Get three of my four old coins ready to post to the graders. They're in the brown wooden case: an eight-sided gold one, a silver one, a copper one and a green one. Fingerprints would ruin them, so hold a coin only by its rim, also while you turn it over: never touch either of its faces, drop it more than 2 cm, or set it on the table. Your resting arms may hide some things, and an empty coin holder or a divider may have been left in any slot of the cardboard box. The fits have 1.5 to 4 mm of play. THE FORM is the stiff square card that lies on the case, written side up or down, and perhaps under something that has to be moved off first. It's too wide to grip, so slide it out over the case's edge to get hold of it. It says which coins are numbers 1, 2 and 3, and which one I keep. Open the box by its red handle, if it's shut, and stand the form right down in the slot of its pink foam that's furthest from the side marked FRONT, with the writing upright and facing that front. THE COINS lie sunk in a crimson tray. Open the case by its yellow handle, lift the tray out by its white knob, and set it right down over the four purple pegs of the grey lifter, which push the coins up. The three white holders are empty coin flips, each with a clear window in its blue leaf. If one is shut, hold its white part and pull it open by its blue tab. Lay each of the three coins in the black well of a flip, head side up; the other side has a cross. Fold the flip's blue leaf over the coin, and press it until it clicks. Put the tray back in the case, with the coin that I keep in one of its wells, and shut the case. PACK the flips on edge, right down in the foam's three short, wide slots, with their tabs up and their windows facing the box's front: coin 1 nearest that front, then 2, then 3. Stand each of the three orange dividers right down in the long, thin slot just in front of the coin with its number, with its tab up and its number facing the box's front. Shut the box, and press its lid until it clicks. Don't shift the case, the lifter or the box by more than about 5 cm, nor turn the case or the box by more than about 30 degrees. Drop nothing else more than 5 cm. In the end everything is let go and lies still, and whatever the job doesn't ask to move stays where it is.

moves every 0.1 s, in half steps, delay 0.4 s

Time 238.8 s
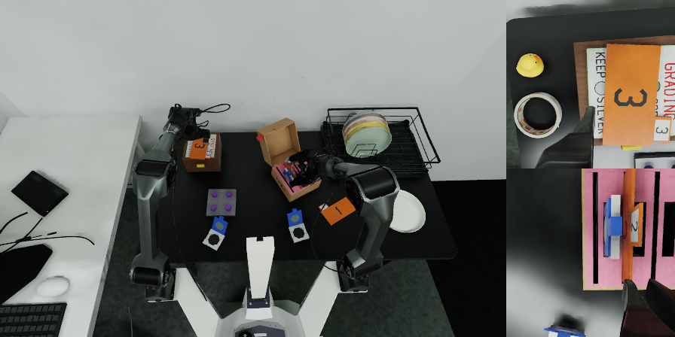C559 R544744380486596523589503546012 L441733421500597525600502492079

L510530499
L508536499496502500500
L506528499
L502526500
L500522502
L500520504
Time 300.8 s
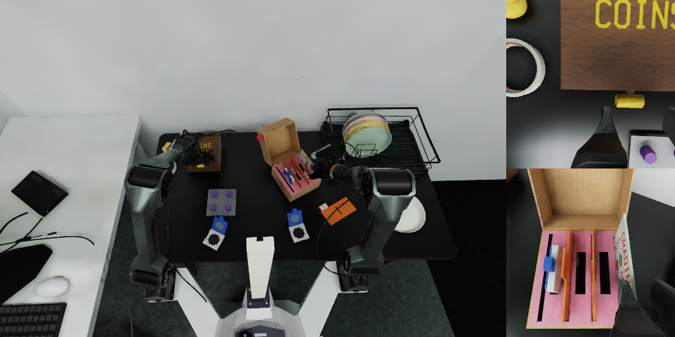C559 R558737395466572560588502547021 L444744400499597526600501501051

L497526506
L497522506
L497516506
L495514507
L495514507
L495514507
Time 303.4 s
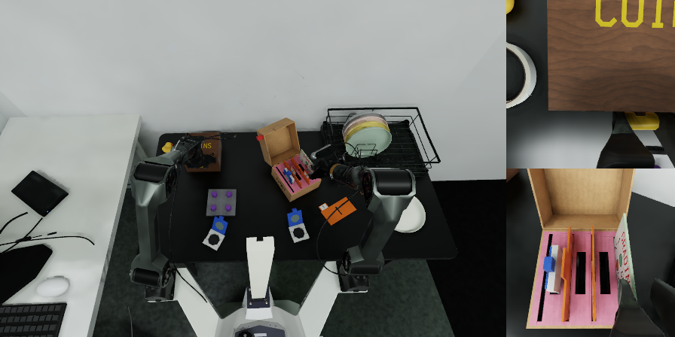C559 R558737395466572560588502547021 L444752403499596526600501501030

L500486498502500502500
L500470502506500501500
L501456506508500501500
L501434516514500501500
L500416524518500500500
L500400540524500500500
L497392555526500502500
L496394571528500501500
L496396583528500501500
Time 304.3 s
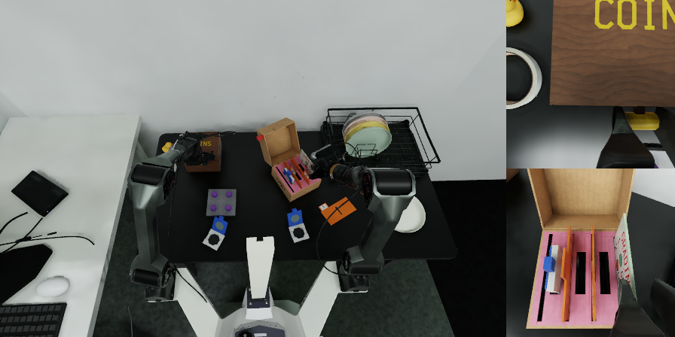C559 R558737395466572560588502547021 L444744404499595531600501501030

L495406599530500501500
L496414609532500501500
L495440603528500501500
L497460595524500500500
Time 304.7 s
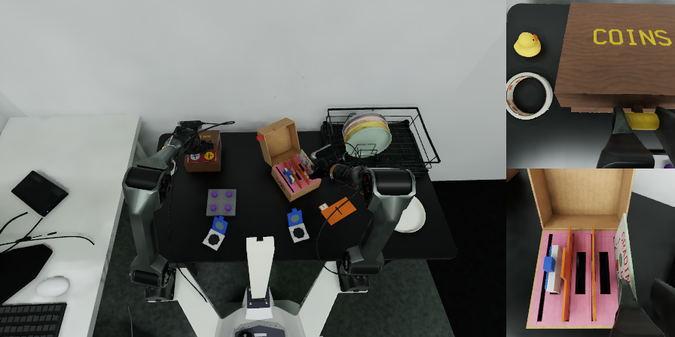C559 R558737395466572560588502547021 L444730412498591541600501502030

L497474577518500500500
L495484577516500501500
L497490577516500501500
L497494573514500501500
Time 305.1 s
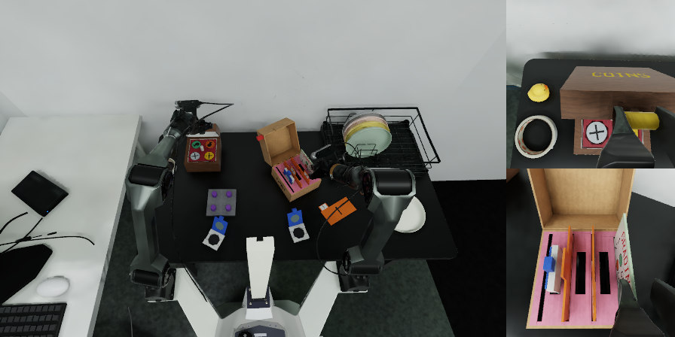C559 R558737395466572560588502547021 L444718429498583556600501502030

L496498563512500501500
L497502551510500501500
L496504541508500501500
L497504530508500501500
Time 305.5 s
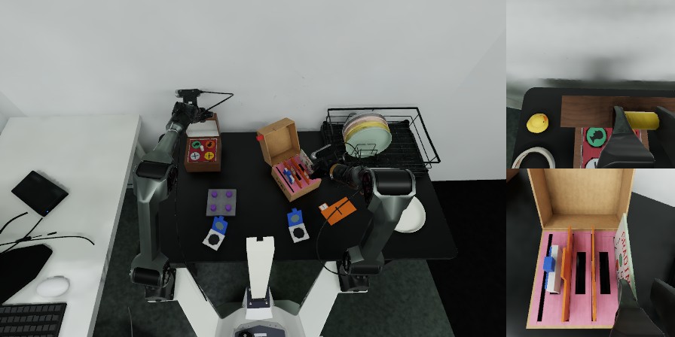C559 R558737395466572560588502547021 L444715442498578563600501502030

L496504526506500501500
L496504524
L496504522506500501500
L496504518
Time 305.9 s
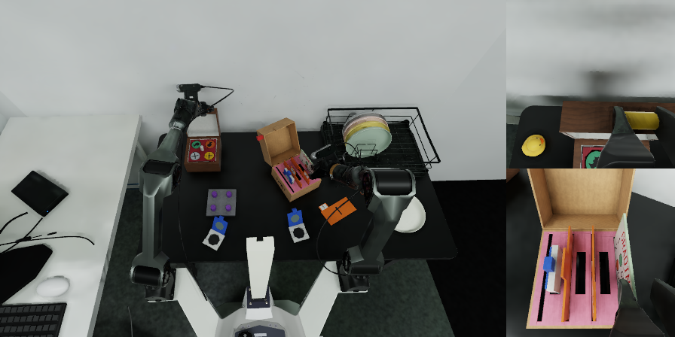C559 R558737395466572560588502547021 L444716449498574567600501502030

L495504516
L496504520504500502500
L495504514
L497502508
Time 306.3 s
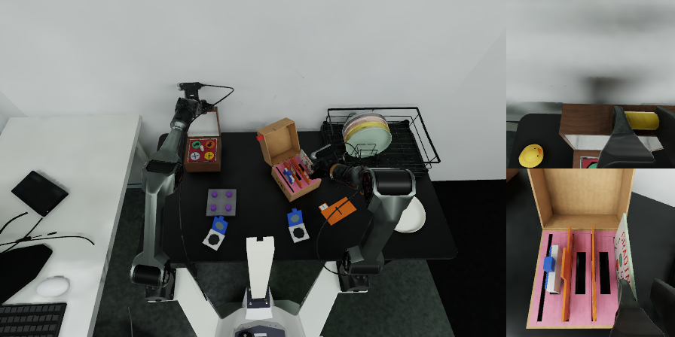C559 R558737395466572560588502547021 L444717452498573568600501502030

L496502504
L496500502502500500520
L496500502500500500520
L498500502502500500513
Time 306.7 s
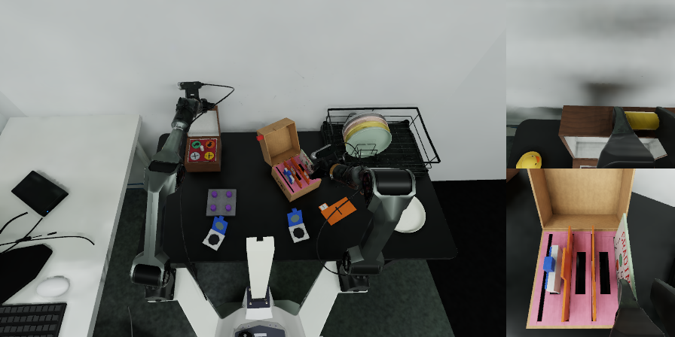C559 R558737395466572560588502547021 L444717455497572570600501502030

L504494504
L510490503
L510488503
L508490503
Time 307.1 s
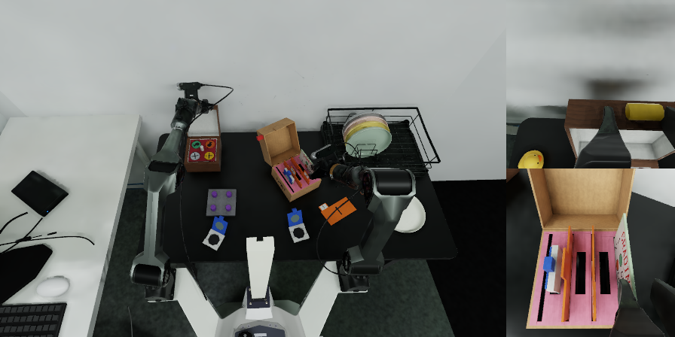C559 R558737395466572560588502547021 L442719455496573568600502503049

L504490502
L504490502
L504494502
L504498500
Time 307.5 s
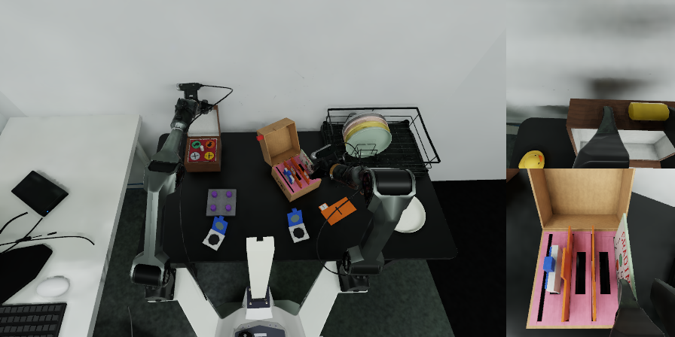C559 R558737395466572560588502547021 L442719455496572569600502503049

hold
hold
hold
hold
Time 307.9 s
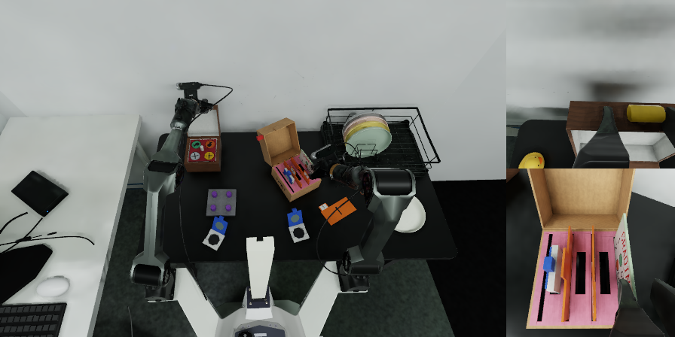C559 R558737395466572560588502547021 L442718455497572570600502503049

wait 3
L503486488
L506474473
L506480455492502499500
L507492443484502499500
L504526439474502498495
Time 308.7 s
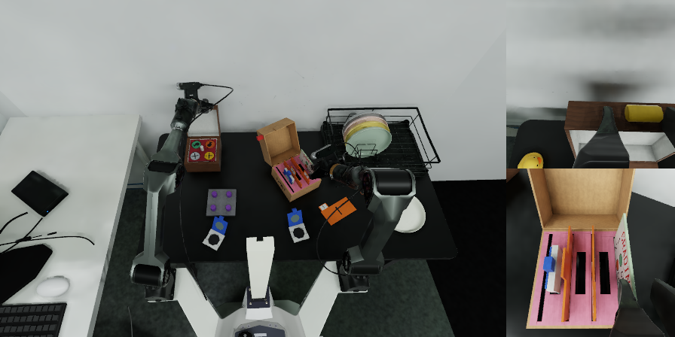C559 R558737395466572560588502547021 L442718454497572570600502503049

L504556435464500499495
L503566442464500499490
L503572440460502500490
L502574438458502498490
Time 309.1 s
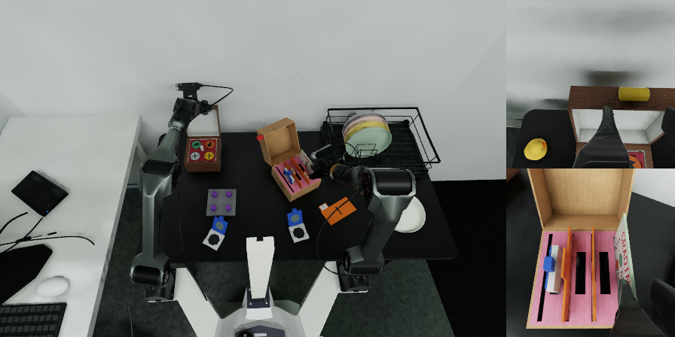C559 R558737395466572560588502547021 L443715447497575566600502503048

L503572444462502497491
L501572446462502499494
L499568450466500499500
L498562452468500499500
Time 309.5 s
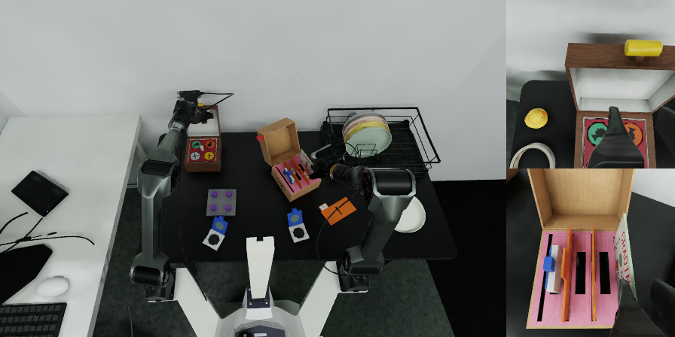C559 R558737395466572560588502547021 L443723438497586550600502502035

L498552460472500499500
L499538470480502498500
L498532474482502498500
L498528478484500499500
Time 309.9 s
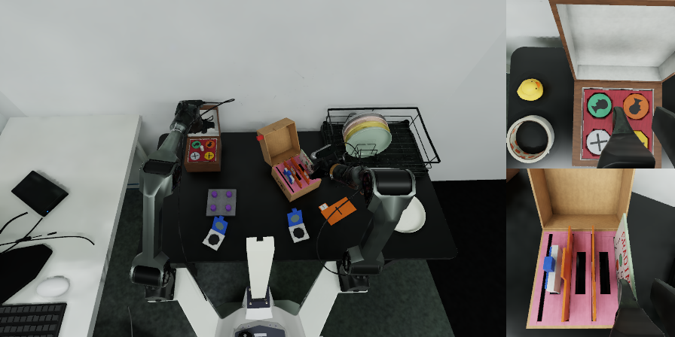C559 R558737395466572560588502547021 L444732430497594535600502502030

L498530478484500499500
L498528478484500499500
L498526480486500499500
L498524480486500497500
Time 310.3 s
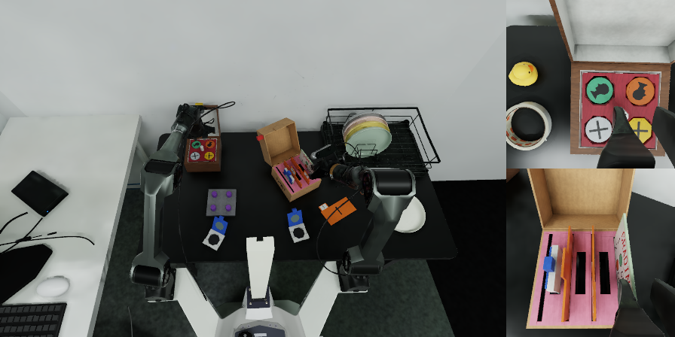C559 R558737395466572560588502547021 L444736426498596527600502501030

L498524480486500497500
L499520484490500499500
L497516488492500499500
L497514492494500499500
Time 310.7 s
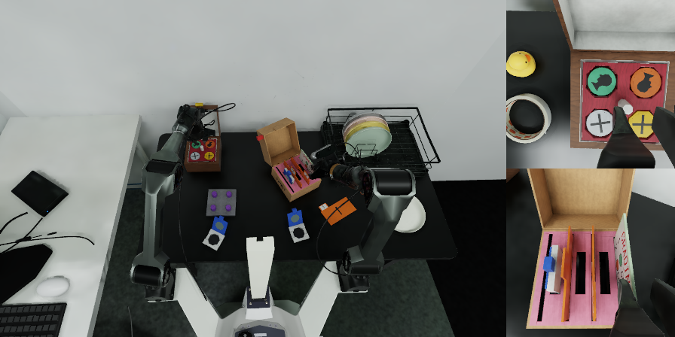C559 R558737395466572560588502547021 L444739424498598522600502502030

L497512492494502499500
L497514492494502499500
L497514492494500499500
L497510492
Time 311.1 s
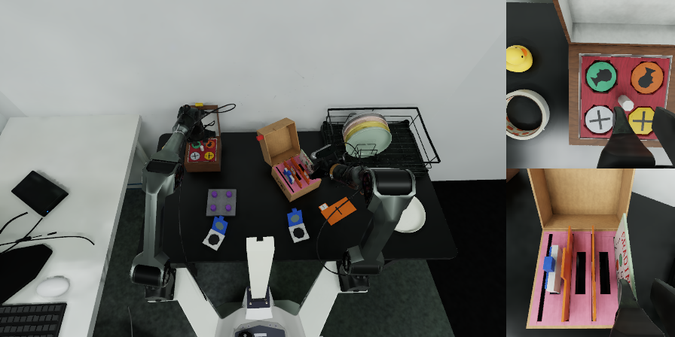C559 R558737395466572560588502547021 L444740423498598520600502502030

L495506494
L496502498
hold
hold
hold
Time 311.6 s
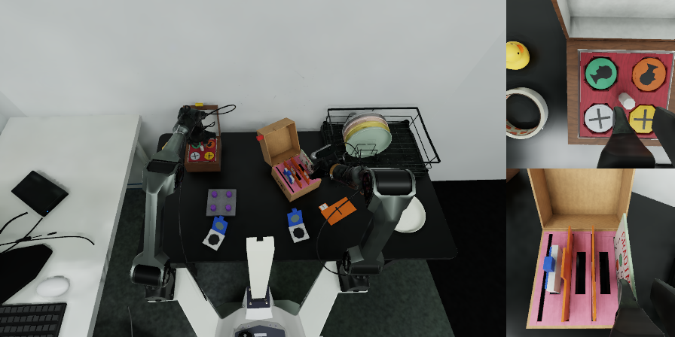C559 R558737395466572560588502547021 L444742422498598518600501501030

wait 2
L502506502
L502516504
L503522506
L503524508
L503520510
L503514510
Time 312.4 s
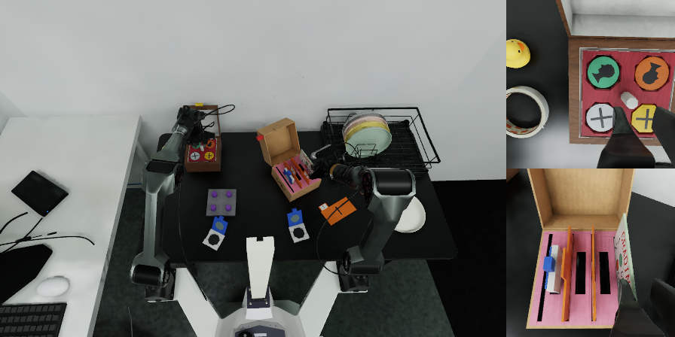C559 R558737395466572560588502547021 L444743422498599517600501502030

L503512510
L503514510
L503512510
L503510508
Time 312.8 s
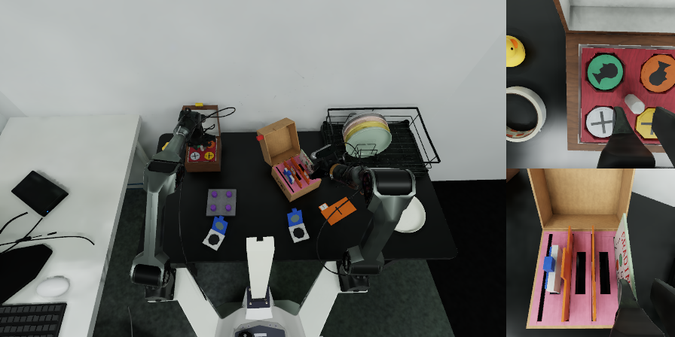C559 R558737395466572560588502547021 L444747422498599516600501502030

L503508508
L503502508
L503500508
L503500508504500500470
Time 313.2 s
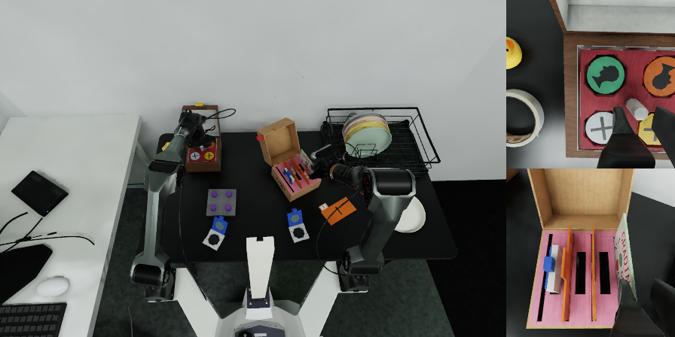C559 R558737395466572560588502547021 L444749422498599515600501501030

L503500506504500500470
L503500506504500500485
L499500506502500500488
L499500506502500500488
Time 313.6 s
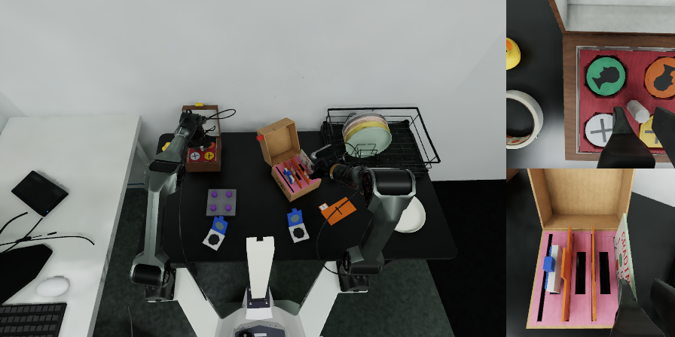C559 R558737395466572560588502547021 L444749422498599516600501501016

L499500506502500500488
L498500504
L498500504
L498500504
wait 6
L500492504
L500486502
L500476502
L500468502
L498464502
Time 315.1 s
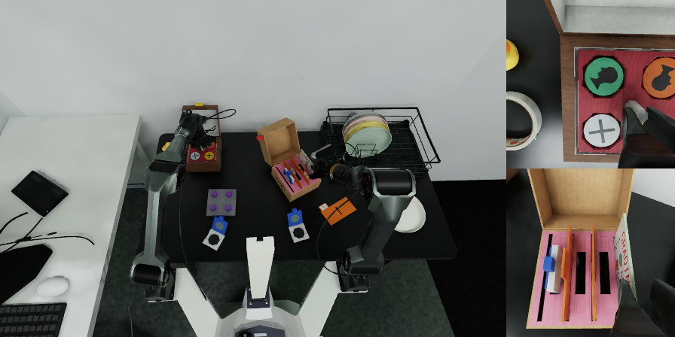C559 R558737395466572560588502547021 L444749423499599516600501501013

L498458502
L486438505510494501490
L473420509516488501490
L472400501522482498490
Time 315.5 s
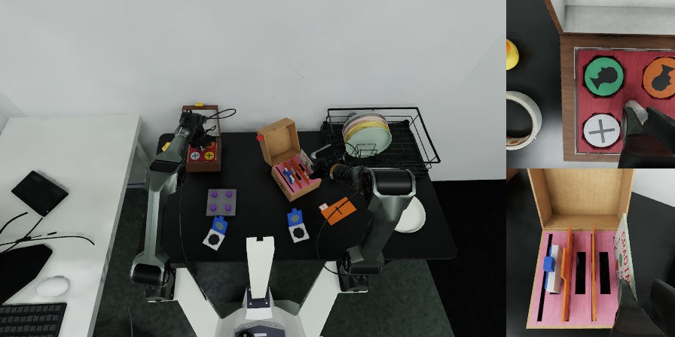C559 R558737395466572560588502547021 L444749423499599515600501501013

L474392484524478498490
L506426453516484499490
L536458432510490499490
L546480434504494500490
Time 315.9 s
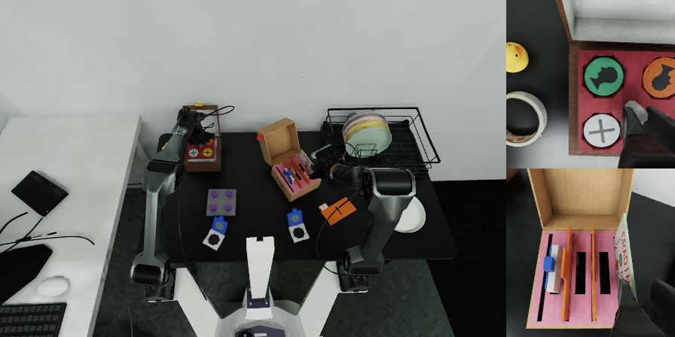C559 R558737395466572560588502547021 L441741425499597523600500506013

L556496429
L555500425498500498490
L553504419
L539498438
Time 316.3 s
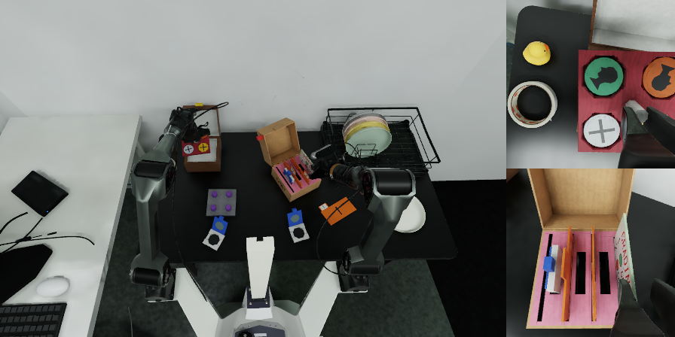C559 R558737395466572560588502547021 L442733418497595531599498514013

L536502436498504500490
L536508430498506500490
L543514418496506500490
L534508435496504500490
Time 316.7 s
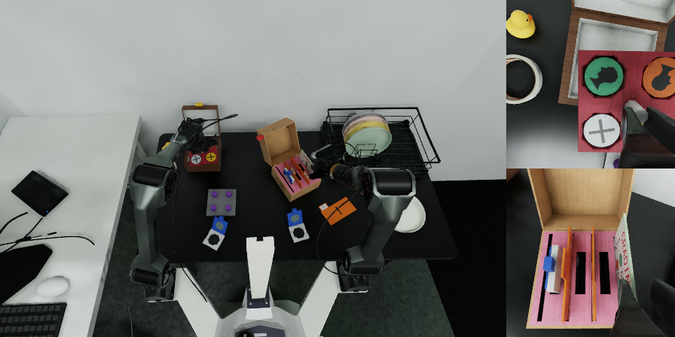C559 R558737395466572560588502547021 L449735408498595530599497515013

L532510435494506501490
L532516429492508501490
L535524417490508503490
L526516433492506503490
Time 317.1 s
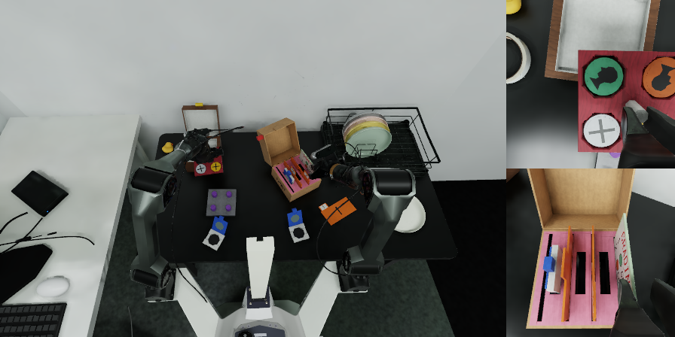C559 R558737395466572560588502547021 L455738398499595530599497512013

L524518434490508503490
L524522430490510505490
L527526421488512505490
L522522432488508505490
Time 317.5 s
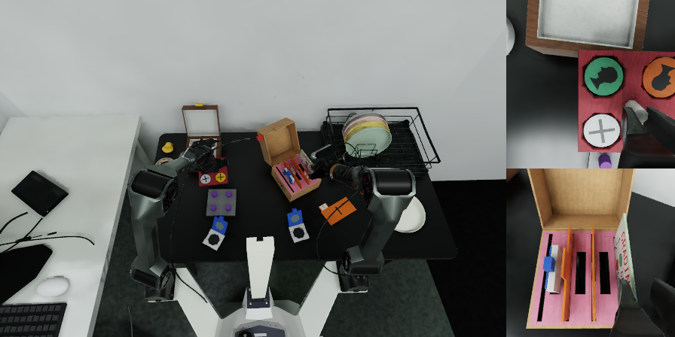C559 R558737395466572560588502547021 L459743388500596526600497509013

L515518440490508505490
L509516449490506505490
L508518451490506505490
L506516455492506505490
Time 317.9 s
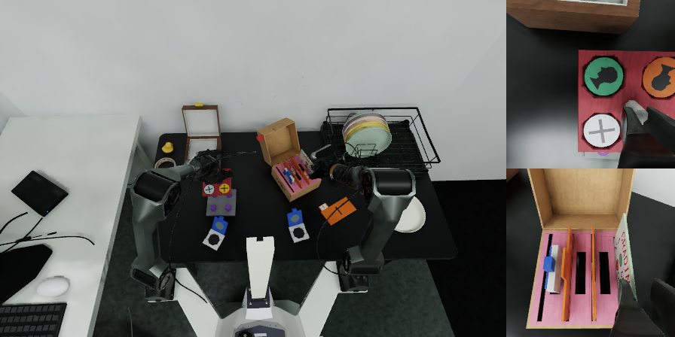C559 R558737395466572560588502547021 L463748379501598522600498504013

L504514457492506505490
L503514462493504507490
L501508468493504507490
L499510470492502505490
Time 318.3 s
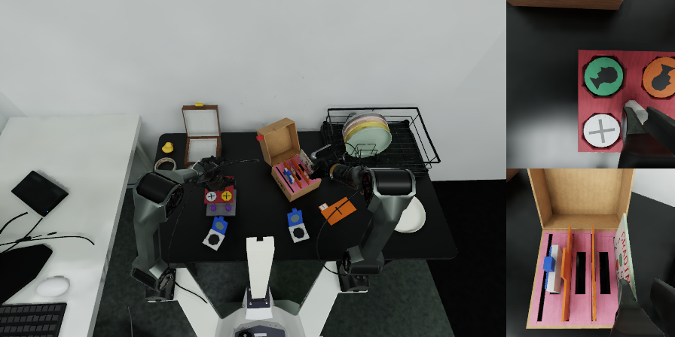C559 R558737395466572560588502547021 L465750375501598520600499502013

L497514472492502505490
L495518470492502505490
L495520470493502507490
L495514472493502507490
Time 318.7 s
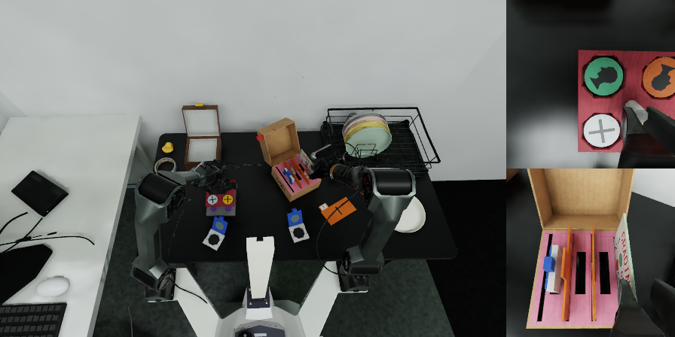C559 R558737395466572560588502547021 L466752373501598520600499500013

L496508474494502505490
L496502476494502505490
L496502476494502505490
L496500478494502505490
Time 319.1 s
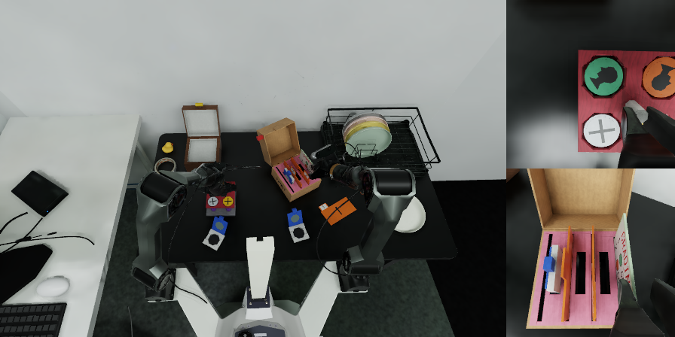C559 R558737395466572560588502547021 L466754371500598519600500500013

L496500478494502505490
L494500480494502505490
L495498486496500504490
L495496492
